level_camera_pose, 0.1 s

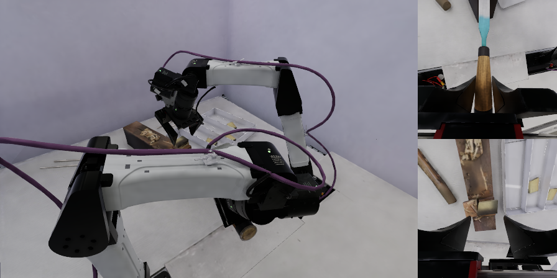R -93 460 635, -30 89 34, 73 -2 68, 76. L 50 448 335, -23 68 70, 90 -12 41, 33. Camera 633, 0 60 80, 100 0 0
R477615409470589534573498568076 L513612334477568570590488541033

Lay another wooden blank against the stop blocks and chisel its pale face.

R485610413478589540586498550077 L513612334477567570590488541022
